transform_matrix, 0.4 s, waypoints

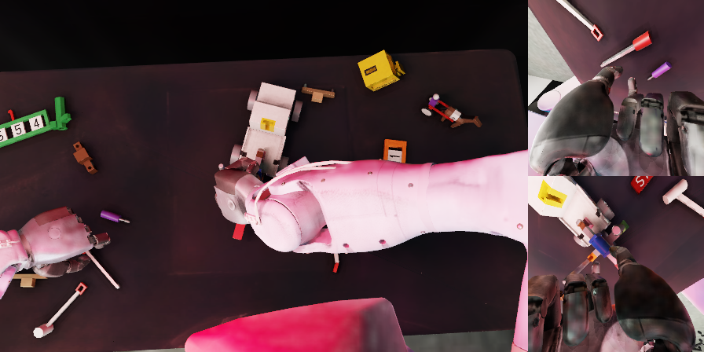R 397 32 108, 47 -19 -86, -36 -93 1, 35, tips -54 -66 200, -49 -110 200, -28 -75 101, -8 -76 93, 11 -84 84. L 315 342 61, -9 -5 -99, 71 -71 -3, 20, tips -46 80 194, -45 108 192, -28 79 97, -7 80 91, 12 87 82. Camera 240 24 946, 20 -2 -98, -11 -99 0
right matrix: 0.808 -0.357 0.468 0.397 -0.304 -0.934 -0.189 0.032 0.504 0.010 -0.864 0.108; gripper: 0.035; thumb: -0.054 -0.066 0.200; index: -0.049 -0.110 0.200; middle: -0.028 -0.075 0.101; ring: -0.008 -0.076 0.093; little: 0.011 -0.084 0.084
left matrix: 0.702 0.706 -0.090 0.315 0.705 -0.707 -0.049 0.342 -0.099 -0.029 -0.995 0.061; gripper: 0.020; thumb: -0.046 0.080 0.194; index: -0.045 0.108 0.192; middle: -0.028 0.079 0.097; ring: -0.007 0.080 0.091; little: 0.012 0.087 0.082

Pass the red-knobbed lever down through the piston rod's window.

right matrix: 0.808 -0.358 0.468 0.397 -0.304 -0.934 -0.189 0.032 0.504 0.011 -0.863 0.108; gripper: 0.037; thumb: -0.053 -0.067 0.200
left matrix: 0.783 0.622 -0.003 0.312 0.622 -0.783 0.006 0.357 0.001 -0.007 -1.000 0.056; gripper: 0.023; thumb: -0.046 0.081 0.193; index: -0.044 0.107 0.192; middle: -0.028 0.079 0.096
